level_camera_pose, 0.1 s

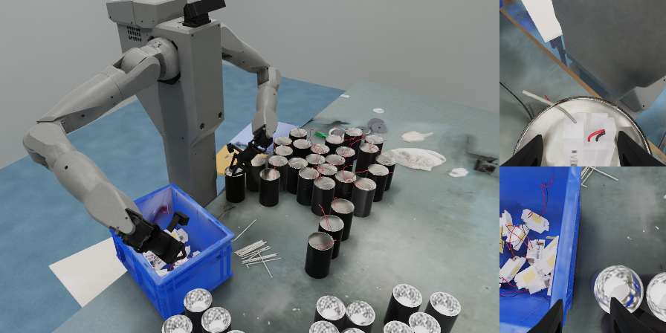R -212 882 832, 37 82 44, 75 1 -66, 35. L -77 1053 1506, -66 75 -9, -15 -1 99, 55. Camera 1212, 0 56 83, 100 0 0
R447720458537582544575501434035 L481763626434575491485499599055

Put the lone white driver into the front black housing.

R447720458537582544575501434036 L482758627434575491485499599055
